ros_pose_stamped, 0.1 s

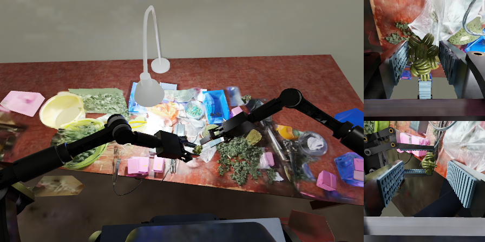R 398 -101 216, -11 70 -71, 12 -69 -71, 54. L 388 -49 163, 12 -69 -71, 99 17 0, 39. Camera 65 18 946, 52 -2 -85, -4 -100 0
right_pose: {position: {x: 0.3981, y: -0.1010, z: 0.2163}, orientation: {x: -0.920, y: -0.079, z: 0.029, w: 0.383}}
right_gripper: {position: 0.0544}
left_pose: {position: {x: 0.3881, y: -0.0492, z: 0.1628}, orientation: {x: 0.596, y: 0.707, z: -0.244, w: 0.292}}
left_gripper: {position: 0.0389}

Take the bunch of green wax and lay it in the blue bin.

right_pose: {position: {x: 0.3942, y: -0.0813, z: 0.1948}, orientation: {x: -0.921, y: -0.079, z: 0.028, w: 0.379}}
right_gripper: {position: 0.0560}
left_gripper: {position: 0.0000}
